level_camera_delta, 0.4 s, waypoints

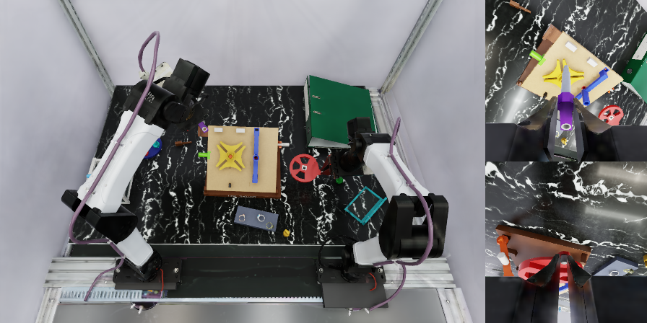R 261 847 464, -10 97 23, 6 23 -97, 8. L -127 617 500, -6 74 67, 80 -37 48, 17. Camera 968, -1 86 51, 100 1 0

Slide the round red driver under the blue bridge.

R456476525525485494492 L504535514477525498483
